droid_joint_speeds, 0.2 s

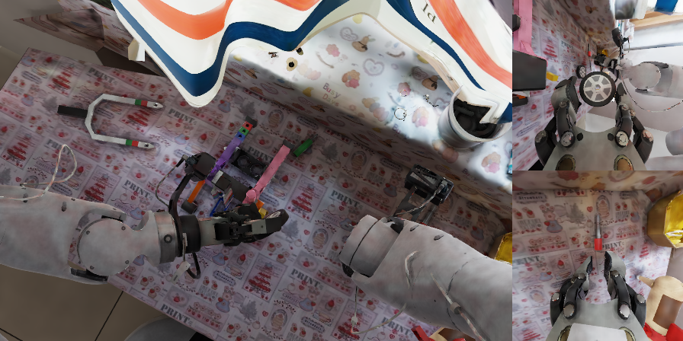R joints 21 -98 -69 -91 106 37 -21, 430 -144 45, 40 -28 -88, -12 -96 25, 21. L joints 33 -24 18 -119 -33 -17 22, 316 93 160, 59 -75 -31, 3 -37 93, 65. Camera 202 52 1030, 20 11 -97, 46 -89 0

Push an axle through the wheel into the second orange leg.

[-0.07, 0.00, -0.05, 0.09, -0.10, -0.04, 0.08, 0.83, 0.00, 0.00, 0.00, 0.00, 0.00, 0.00, 0.00, 0.80]
